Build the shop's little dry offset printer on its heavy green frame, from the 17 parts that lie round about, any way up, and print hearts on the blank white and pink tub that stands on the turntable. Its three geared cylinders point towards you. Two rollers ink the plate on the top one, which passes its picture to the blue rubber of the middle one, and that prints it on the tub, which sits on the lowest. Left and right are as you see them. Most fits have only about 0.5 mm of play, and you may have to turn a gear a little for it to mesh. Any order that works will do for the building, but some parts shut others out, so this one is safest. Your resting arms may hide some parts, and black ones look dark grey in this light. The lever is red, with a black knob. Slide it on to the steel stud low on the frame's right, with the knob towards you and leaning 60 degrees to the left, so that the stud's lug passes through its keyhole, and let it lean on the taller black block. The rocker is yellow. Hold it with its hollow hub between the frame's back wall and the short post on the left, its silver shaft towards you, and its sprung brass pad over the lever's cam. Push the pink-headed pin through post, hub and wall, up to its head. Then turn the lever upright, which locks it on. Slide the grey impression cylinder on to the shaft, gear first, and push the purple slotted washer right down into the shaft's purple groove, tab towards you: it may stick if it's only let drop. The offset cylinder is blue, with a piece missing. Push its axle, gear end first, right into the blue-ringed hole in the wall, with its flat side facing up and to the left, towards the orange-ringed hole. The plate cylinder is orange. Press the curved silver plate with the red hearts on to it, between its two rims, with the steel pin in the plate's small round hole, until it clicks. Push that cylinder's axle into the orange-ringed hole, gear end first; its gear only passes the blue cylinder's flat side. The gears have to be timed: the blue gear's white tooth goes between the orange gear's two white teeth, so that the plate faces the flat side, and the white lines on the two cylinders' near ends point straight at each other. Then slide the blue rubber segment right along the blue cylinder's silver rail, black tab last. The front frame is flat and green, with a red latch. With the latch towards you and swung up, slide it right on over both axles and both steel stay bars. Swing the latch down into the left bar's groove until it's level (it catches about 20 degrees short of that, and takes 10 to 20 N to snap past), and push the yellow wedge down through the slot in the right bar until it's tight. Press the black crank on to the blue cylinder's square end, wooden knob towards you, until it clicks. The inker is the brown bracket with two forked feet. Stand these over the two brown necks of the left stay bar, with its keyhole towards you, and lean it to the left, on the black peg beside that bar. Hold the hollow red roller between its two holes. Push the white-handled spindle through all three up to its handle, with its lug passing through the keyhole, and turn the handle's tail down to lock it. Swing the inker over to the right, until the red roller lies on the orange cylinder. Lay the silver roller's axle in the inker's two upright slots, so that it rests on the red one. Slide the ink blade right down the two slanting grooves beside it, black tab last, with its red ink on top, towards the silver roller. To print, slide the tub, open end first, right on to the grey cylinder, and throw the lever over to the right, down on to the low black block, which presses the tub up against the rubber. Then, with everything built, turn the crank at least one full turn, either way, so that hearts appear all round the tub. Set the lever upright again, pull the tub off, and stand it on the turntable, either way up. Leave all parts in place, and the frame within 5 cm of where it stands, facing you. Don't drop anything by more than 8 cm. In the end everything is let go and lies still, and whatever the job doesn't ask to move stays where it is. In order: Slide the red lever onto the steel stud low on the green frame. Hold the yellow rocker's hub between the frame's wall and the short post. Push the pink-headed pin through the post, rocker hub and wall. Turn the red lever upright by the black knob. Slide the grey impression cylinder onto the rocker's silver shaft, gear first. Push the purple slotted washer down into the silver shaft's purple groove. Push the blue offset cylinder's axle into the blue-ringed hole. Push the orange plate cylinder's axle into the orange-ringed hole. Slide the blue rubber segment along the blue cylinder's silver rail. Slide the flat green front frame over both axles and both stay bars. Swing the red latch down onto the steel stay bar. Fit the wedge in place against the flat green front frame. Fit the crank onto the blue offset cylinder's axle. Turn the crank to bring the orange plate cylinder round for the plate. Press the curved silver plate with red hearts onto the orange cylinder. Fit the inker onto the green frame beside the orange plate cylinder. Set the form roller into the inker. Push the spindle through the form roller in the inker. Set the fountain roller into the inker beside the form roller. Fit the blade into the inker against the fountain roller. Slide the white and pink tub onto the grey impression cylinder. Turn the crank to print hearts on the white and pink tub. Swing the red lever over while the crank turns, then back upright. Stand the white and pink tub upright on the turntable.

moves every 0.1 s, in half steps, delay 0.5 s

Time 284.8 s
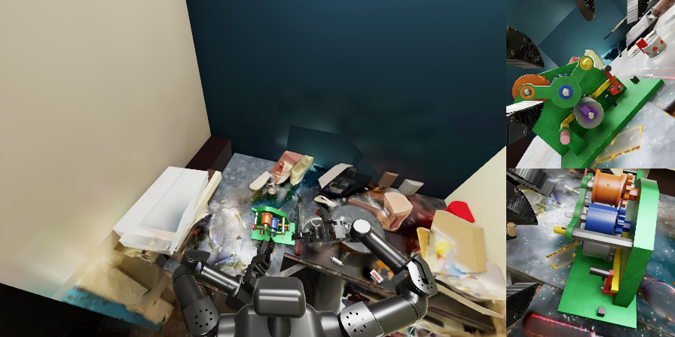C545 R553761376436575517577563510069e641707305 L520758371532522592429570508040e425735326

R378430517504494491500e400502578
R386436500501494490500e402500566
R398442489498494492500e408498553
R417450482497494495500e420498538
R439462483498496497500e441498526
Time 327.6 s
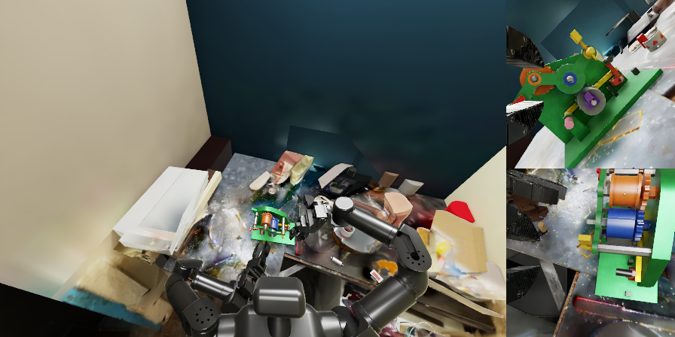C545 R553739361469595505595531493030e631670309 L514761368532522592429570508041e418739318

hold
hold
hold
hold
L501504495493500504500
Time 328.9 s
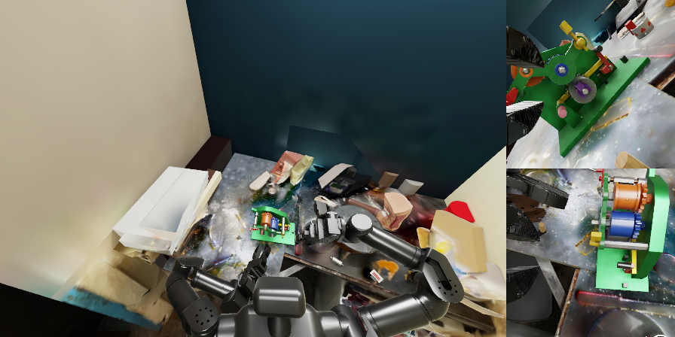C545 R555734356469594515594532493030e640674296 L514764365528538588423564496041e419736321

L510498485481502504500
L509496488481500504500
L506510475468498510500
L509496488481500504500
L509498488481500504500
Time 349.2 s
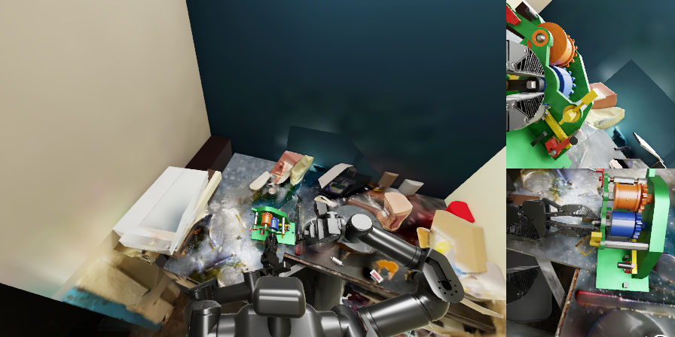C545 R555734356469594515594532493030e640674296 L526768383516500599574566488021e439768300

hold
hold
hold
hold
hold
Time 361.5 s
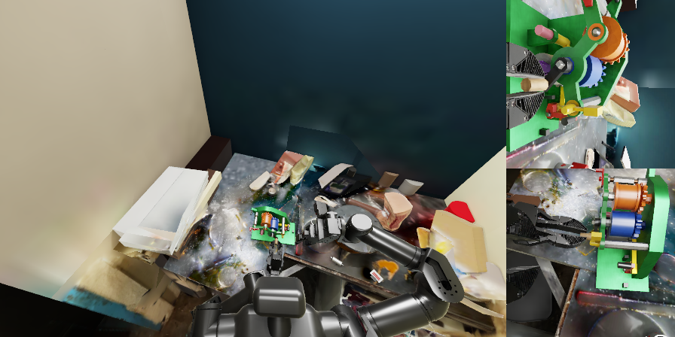C545 R555734356469594515594532493030e640674296 L532774375515526595599500484016e446776283

L507490500e500496516
L505490501
L503492501
L504492500
L504490500
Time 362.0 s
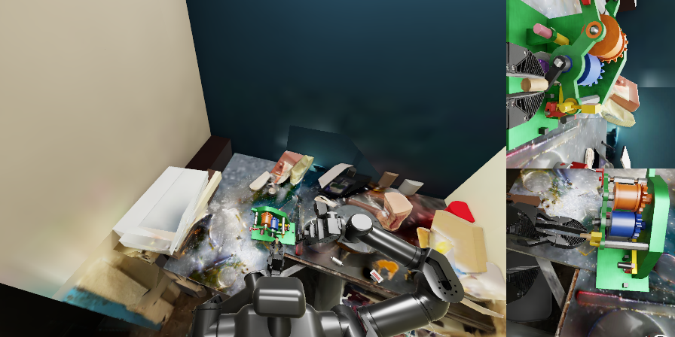C545 R555734356469594515594532493030e640674296 L533774375515526595599500485016e447776284

L504490500
L504490500
L503490501
L503490501
L503490501
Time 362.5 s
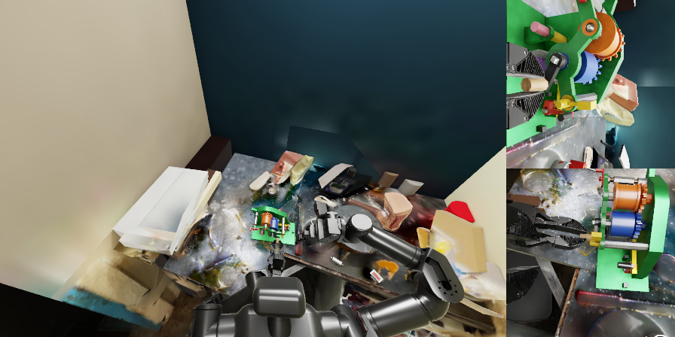C545 R555734356469594515594532493030e640674296 L534772375515526595599500484016e448776285

L503490501
L503488501
L501488502
L500488500
L500488500
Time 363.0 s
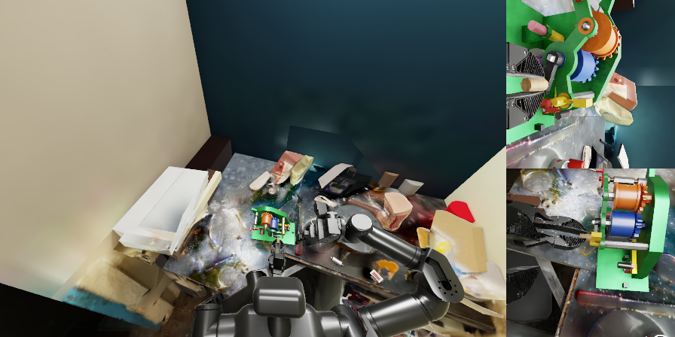C545 R555734356469594515594532493030e640674296 L534771375515526595599500484016e449776286

L501488502
L501490502
L501492502
L500490500
L498488501
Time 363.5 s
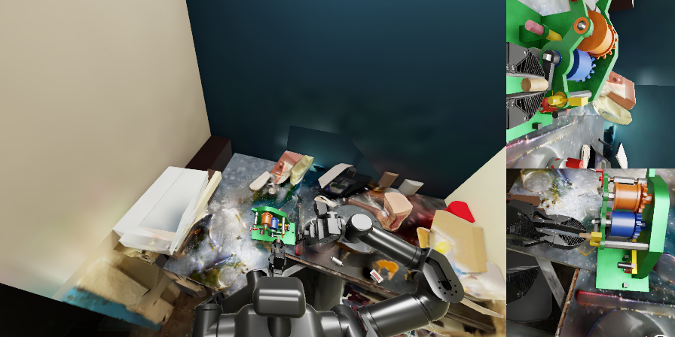C545 R555734356469594515594532493030e640674296 L535769374515526595599500484016e449776287

L498488501
L498490501
L497490502
L497488502
L497488502
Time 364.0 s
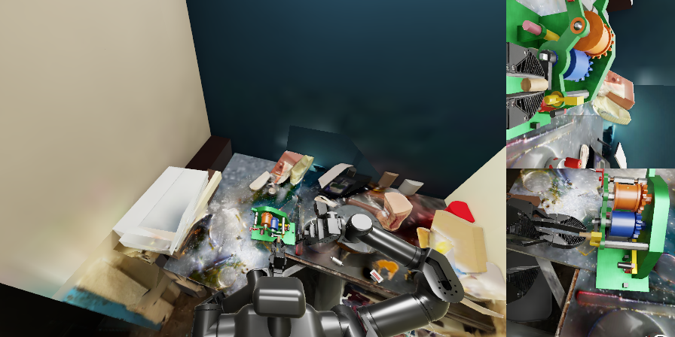C545 R555734356469594515594532493030e640674296 L535768374515526595599500484016e450776287

L497488502
L497490502
L497490502
L497492502
L497492502
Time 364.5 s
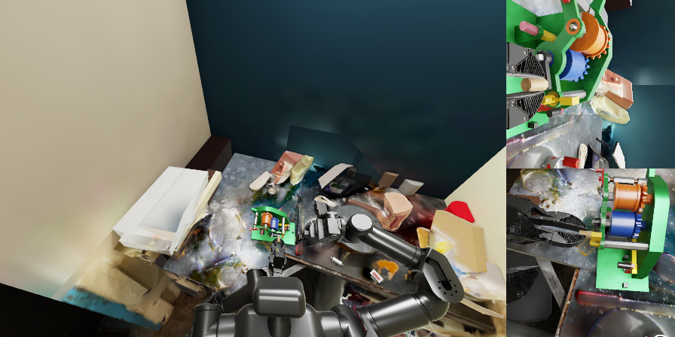C545 R555734356469594515594532493030e640674296 L535766374516526595599500484016e450776287

L495490503
L495490503
L492490502
L492490502
L492492502
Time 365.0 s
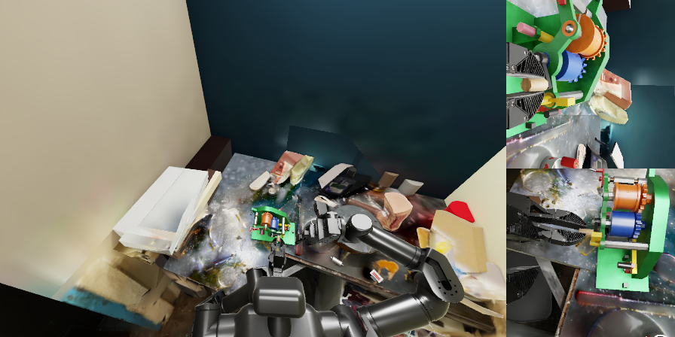C545 R555734356469594515594532493030e640674296 L534765374516526595599500484016e451776288

L494494501
L494492501e504502495
L492492502
L492494502
L497496502
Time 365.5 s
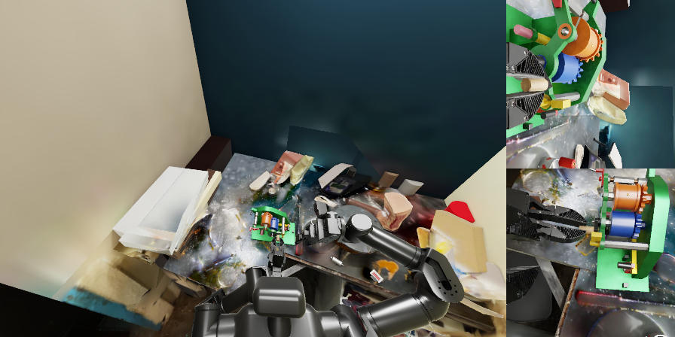C545 R555734356469594515594532493030e640674296 L533763375516526595599499484016e451776288

L495496503
L492496502
L492494502
L492494502
L489494502
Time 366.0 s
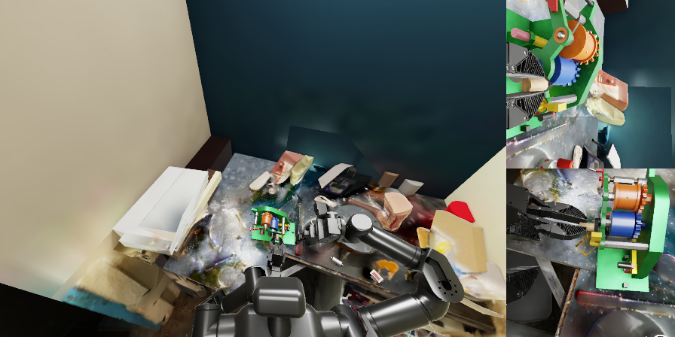C545 R555734356469594515594532493030e640674296 L532761375516526595599500484016e451776288

L489496502
L490496503
L492496502
L490496503
L489496502
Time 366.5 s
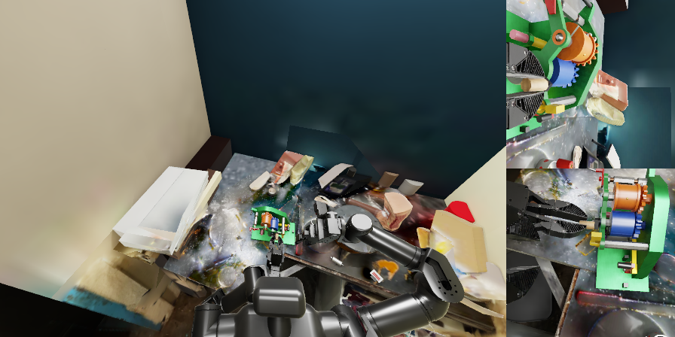C545 R555734356469594515594532493030e640674296 L531760375516526595599499484016e450776288

L492496502
L492498502
L489498502
L489498502
L490500503e499502491
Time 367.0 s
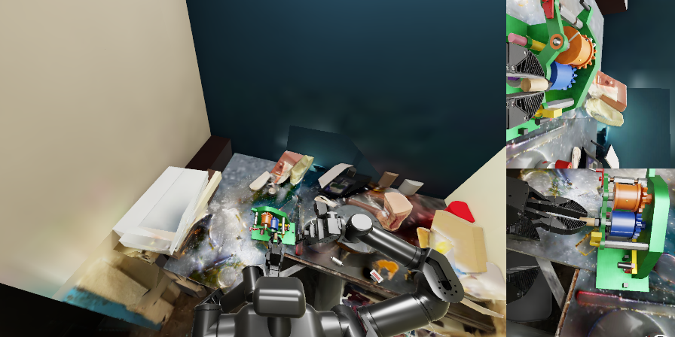C545 R555734356469594515594532493030e640674296 L530759375516526595599499484016e449776288

L490500503
L489500502
L489500502
L489500502
L492500502
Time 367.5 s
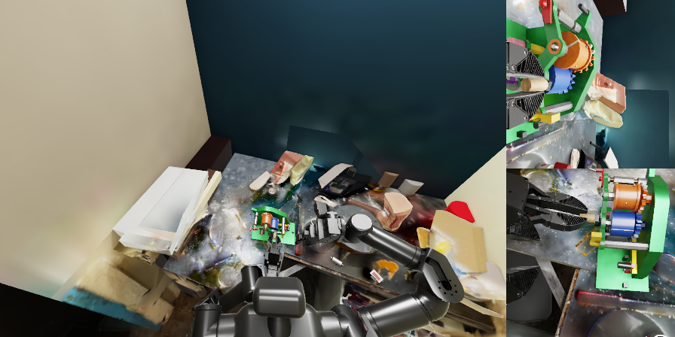C545 R555734356469594515594532493030e640674296 L528759376516526595599499484016e448776288

L492500502
L494500501
L494500501
hold
hold
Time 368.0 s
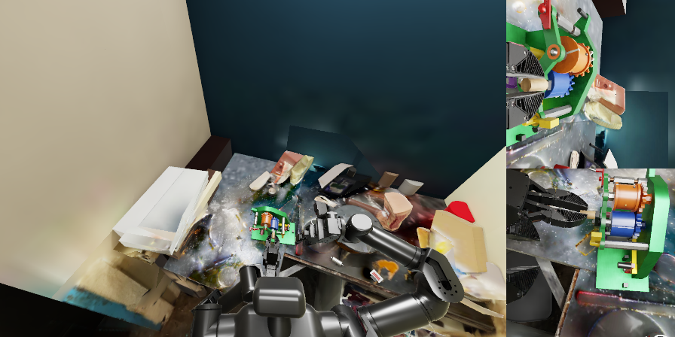C545 R555734356469594515594532493030e640674296 L526758376516526595599499484016e448776287

hold
hold
hold
hold
hold
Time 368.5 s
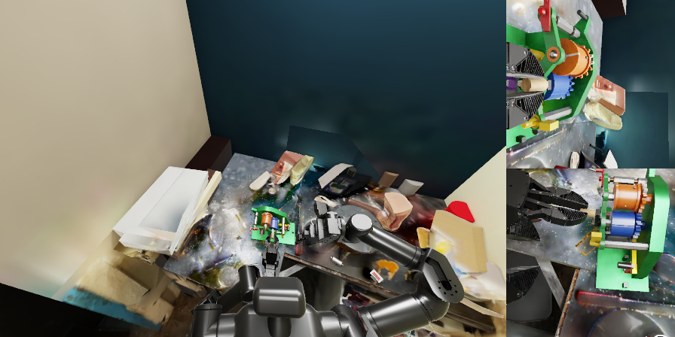C545 R555734356469594515594532493030e640674296 L526758376515526595599499484016e447776287

R500480500499500498540
R500460500499500498540
R500468504502500499540
R500488504501500502523
R500500500500500500512
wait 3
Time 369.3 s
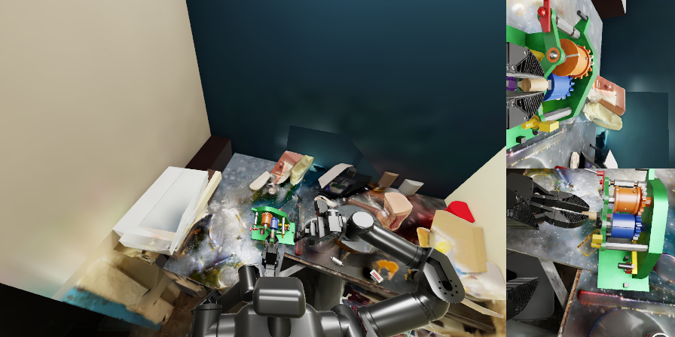C545 R555729356470594514595532492069e640673296 L526758376515526595599500484016e447776287

hold
R497500499498500501500e501502502
R489500493492502507500e501508506
R477500486483506515500e502514511
R470500481475508520500e504522514
R463498478468510524500e505530520
R460494475462514530500e506538522
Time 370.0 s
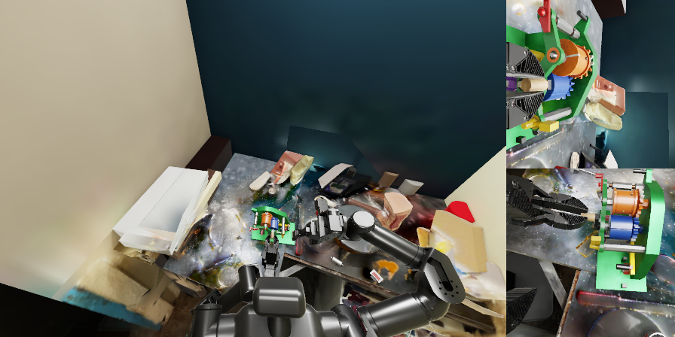C545 R555729356469594514594532492080e640673296 L526758376515526595599500484016e447776287

R457486475455516534500e507544519
R461480477449516535500e507548519
R464472482443518537500e508552516
R472464489439522539500e509556511
R483460499436522541500e509558504
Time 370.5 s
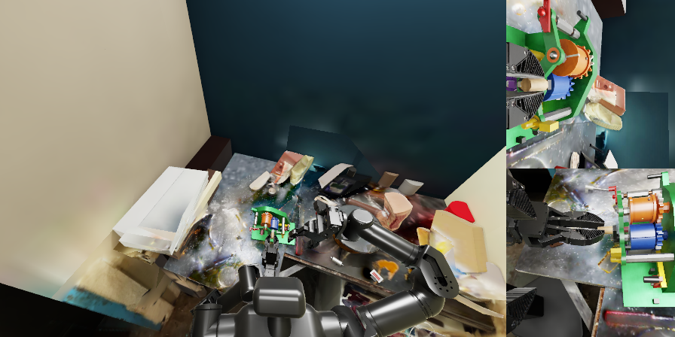C545 R546728350452587495585546476080e641679299 L525758376515526595599500484016e447776287

R494456510433522540500e509558499
R509456523430522539500e509558495
R521456532433522540500e511554487
R535460542435522539500e510550482
R548466548436520538500e510544478
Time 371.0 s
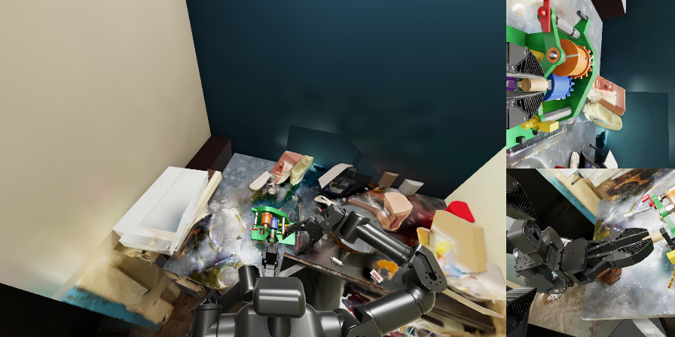C545 R537719345425559469563550441080e642690302 L525758376515526595599500484016e447776287

R557472552438520537500e509538476
R562480554444518536500e508532474
R567484553450516532500e506528475
R567492551455516529500e506522475
R564496545463514527500e507516477
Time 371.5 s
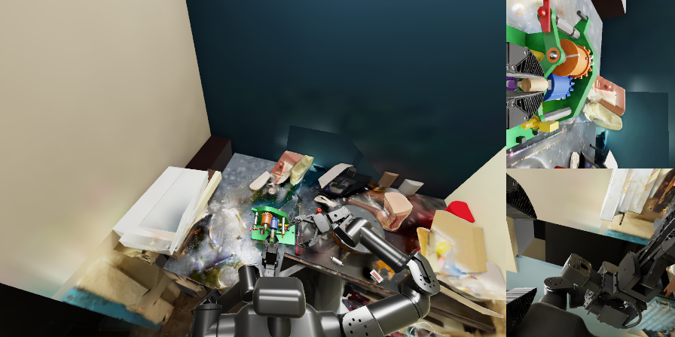C545 R543704353406499467533516407080e645704299 L525758376515526595599500484016e447776287

R558500538468512524500e505512481
R549502531474510518500e504508484
R538504521482506513500e503506489
R523502512491504508500e501504495
R510502506e501502497
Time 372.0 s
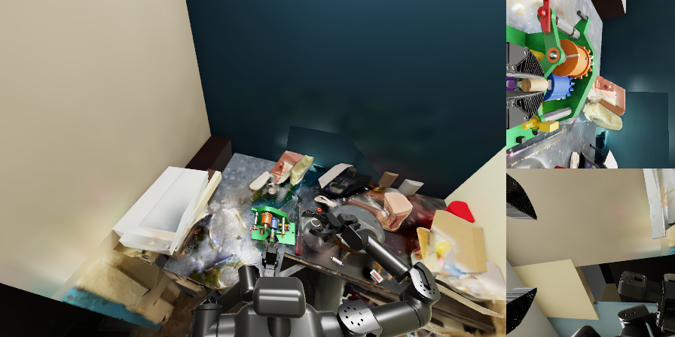C545 R559699366409460489520481404080e647710294 L525758376515526595599500484016e447776287

R504502502
hold
hold
hold
hold
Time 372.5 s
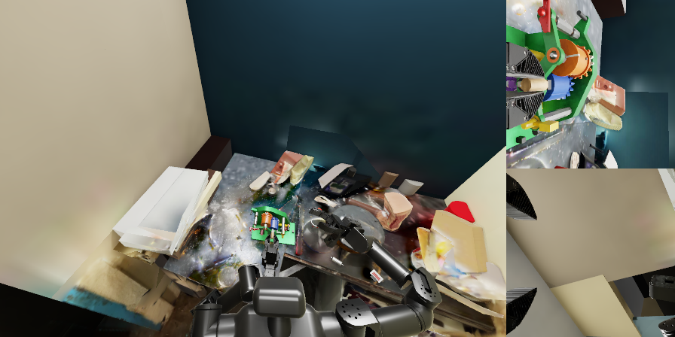C545 R567699371414450500518470406080e648712291 L525758376515526595599500484016e447776287

hold
R498496501e499502503
R495488503498498508500e498506508
R492478507495496519500e493514516
R487470510493494527500e489524525
R488462514491492536500e485534530
R491456520488492542500e478542534
R500456528485492549500e474550534
R510460536480492556500e469558535
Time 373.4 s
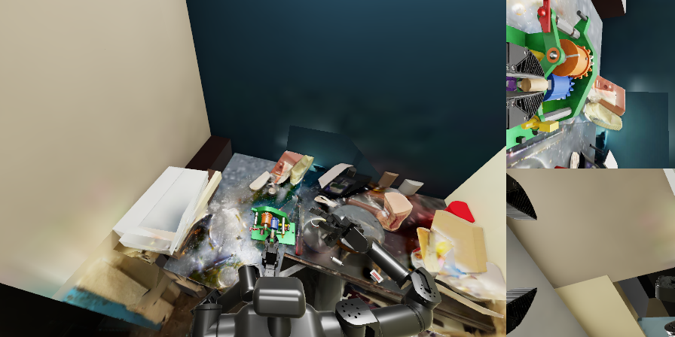C545 R567697372417444500520469407080e647714293 L525758376515526595599500484016e447776287

R522472545477494563500e462566534
R536488553473496568500e456572528
R549510562468496571500e451576520
R557534568464498573500e447580513
R564562571460500573500e442584504
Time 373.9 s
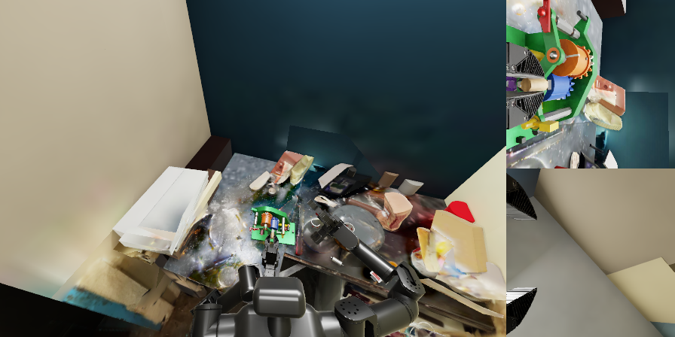C545 R568685380446416506538470413080e641725300 L525758376515526595599500484016e447776287

R565592570455500573500e438584493
R564622564454502574500e435582485
R556648555451502574500e431578478
R543668544450502572500e429574470
R531680528450504569500e428568466
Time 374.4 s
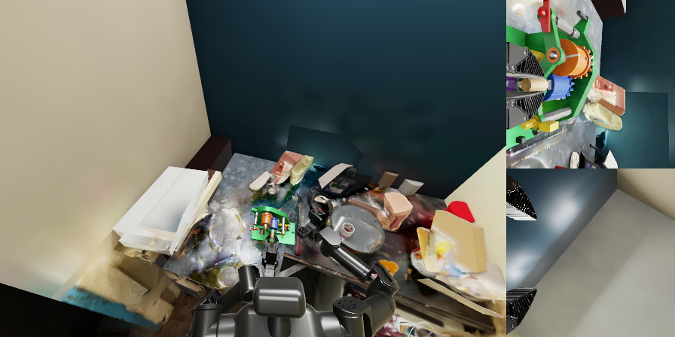C545 R582690397507406534558476422080e628743305 L525758376515526595599500484016e447776287

R516686511453504565500e430560460
R502684496455502562500e434552456
R490678483457502556500e437544456
R479662473461504551500e442536458
R473640467467504546500e447528462
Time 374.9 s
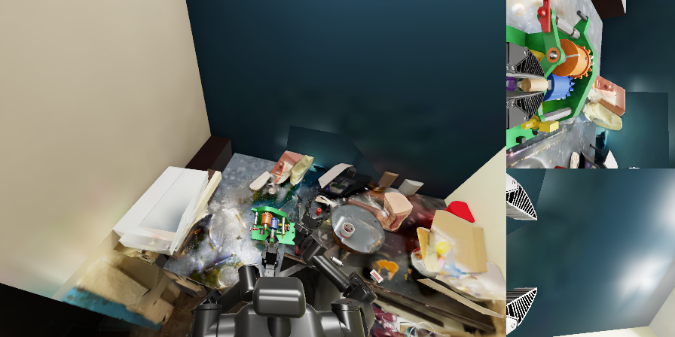C545 R596730412557454567570485430080e612762300 L525758376515526595599500484016e447776287

R472616468473502537500e456522466
R474592469479502531500e465516469
R478566476484502524500e473512479
R486536485491500512500e484506489
R494512494e494502494
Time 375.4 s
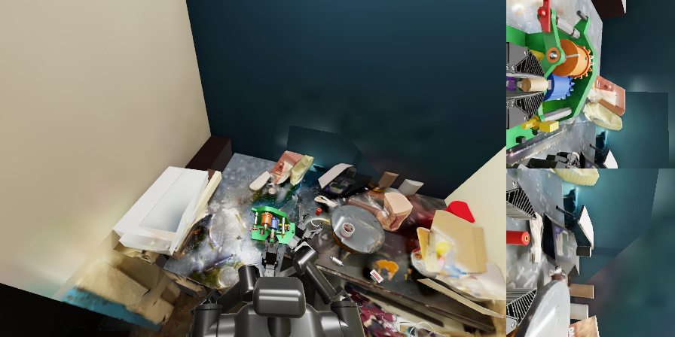C545 R592774408567513573574495433080e597773290 L525758376515526595599500484016e447776287

hold
hold
hold
hold
hold
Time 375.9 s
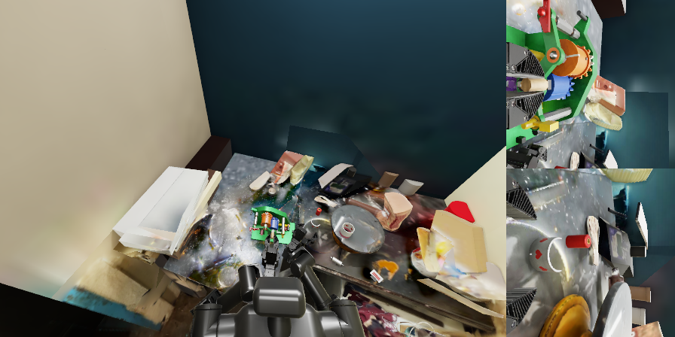C545 R588789403564533569574499432080e591776285 L525758376515526595599500484016e447776287

hold
R507504508
R516508516502502499500
R521508520
R521508520
R521508520503500498500
R524508521
R523510519
R520506518502502496500
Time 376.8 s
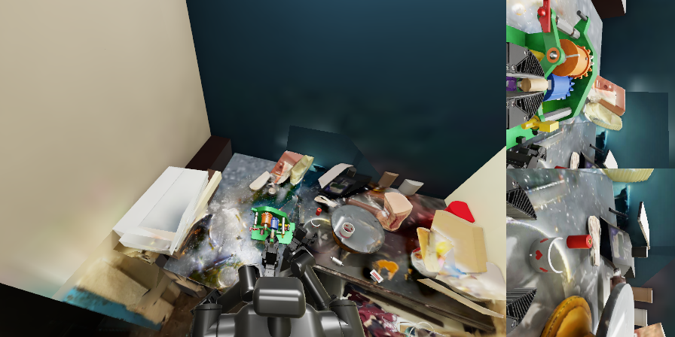C545 R590790405564533569573499432080e591776286 L525758376515526595599500484016e447776287

R516504516
R515504514
R515504514
R517504513
R514502512
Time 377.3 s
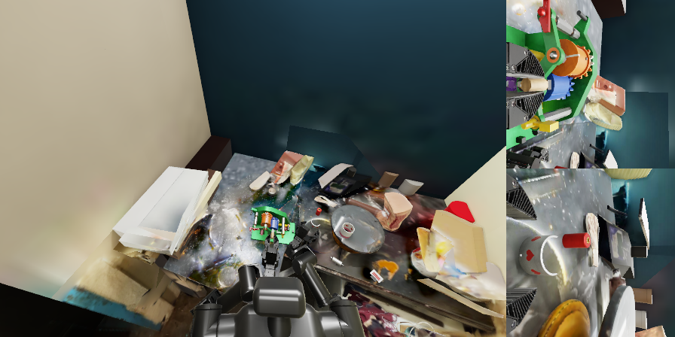C545 R594792410565531570573500432080e591775288 L525758376515526595599500484016e447776287

R513502511
R512502509
R512502509
R511500510e514494512
R510500508e514492512
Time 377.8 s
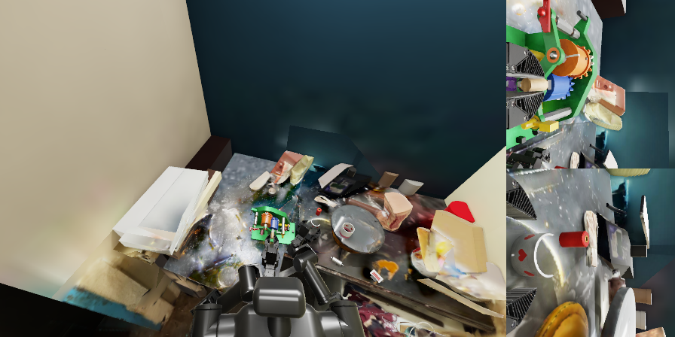C545 R597794413565530570573500432080e592775290 L525758376515526595599500484016e447776287

R510500508
R507502508
R507502508
R509500507502502499500
R509500507
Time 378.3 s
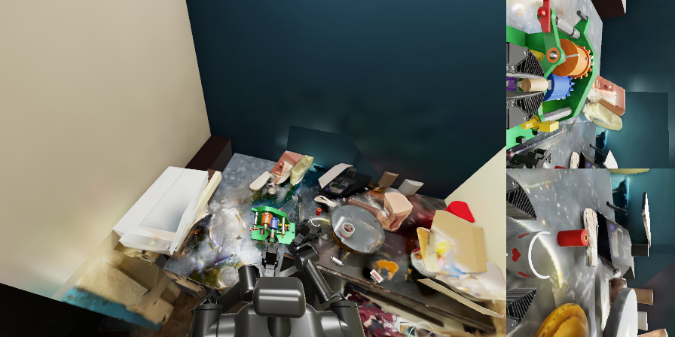C545 R599795415565530570573500432080e593774291 L525758376515526595599500484016e447776287

R507502508
R508500509
R510500508e512494509
R507500508e512494509
R505498504
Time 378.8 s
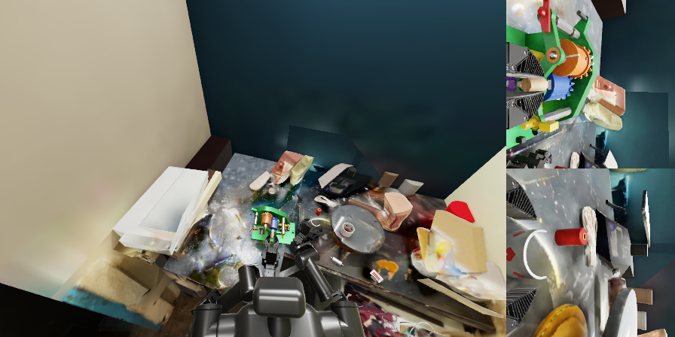C545 R601796416566530569573500431080e594773293 L525758376515526595599500484016e447776287

hold
hold
hold
hold
hold
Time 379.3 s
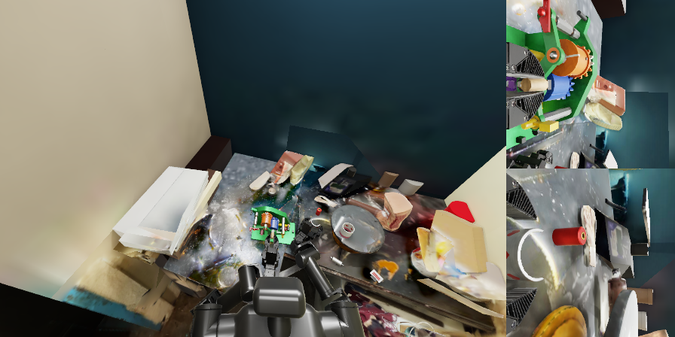C545 R602796418566530569573500431080e594772294 L525758376515526595599500484016e447776287

hold
hold
R502500499500500500460
R500500500500500500460
R500500500500500500460
R500500500500500500460
R500500500500500500460
R500500500500500500460
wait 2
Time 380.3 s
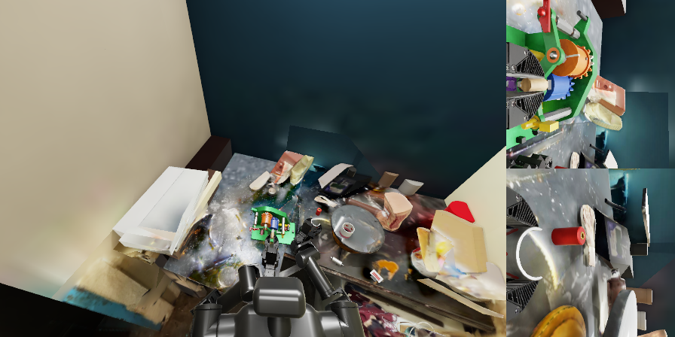C545 R602796418566529569573500431059e595772295 L525758376515526595599500484016e447776287

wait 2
R499478498
R499456498
R488436488509488499490
R477428474518478499490
R469438460520470498490
R464446459520466498490
R465454460519466496490
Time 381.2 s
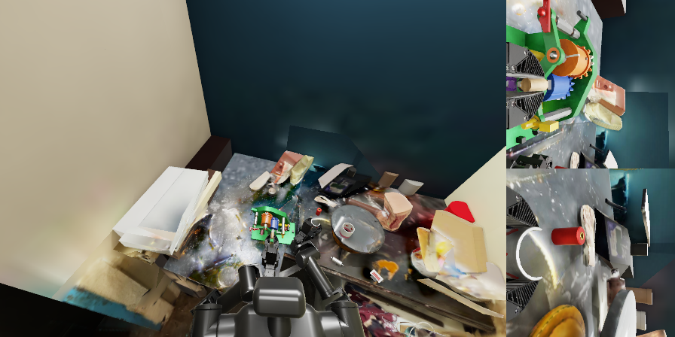C545 R602793417566530569573499431059e598772292 L525758376515526595599500484016e447776287

R464458463519466496490
R465462465519466496490
R467464468519466493490
R468468470518468491490
R471468471518468491490
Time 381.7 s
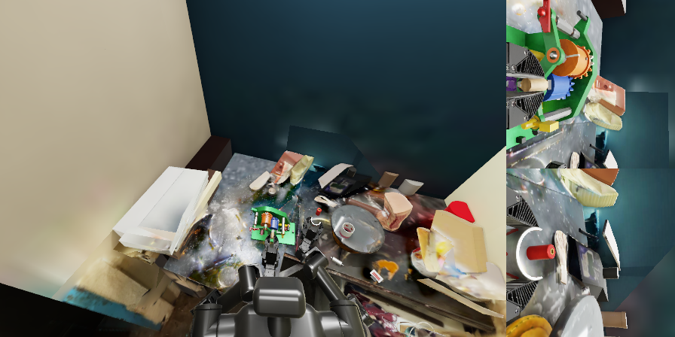C545 R595776410546515588588508453059e610769281 L525758376515526595599500484016e447776287

R470468474518468491490
R471470475517468490490
R472472477516468488490
R472472477516468488490
R473474479517468485490e523476491
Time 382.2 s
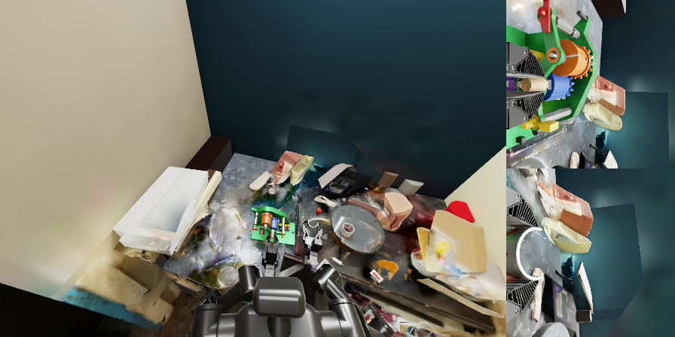C545 R585765403517496599598509484059e623761271 L525758376515526595599500484016e447776287

R474476480517470485490e519480496
R477476481517472485490
R474474483517470485490
R473476486518470483490
R474474488518470483490
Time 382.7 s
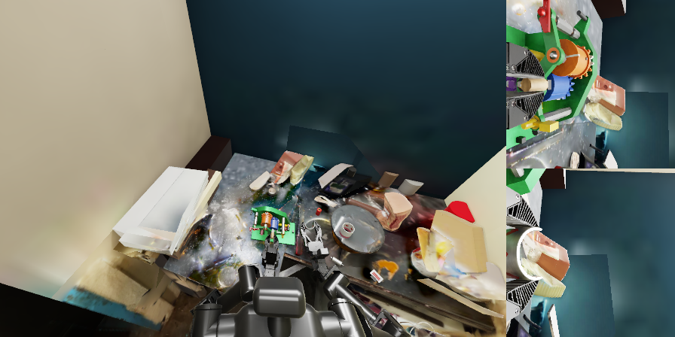C545 R576756397484479597599499516059e632754267 L525758376515526595599500484016e447776287

R474476488517470481490
R474476488517472481490
R474478488517472481490
R472478489517472478490
R474478492517474478490
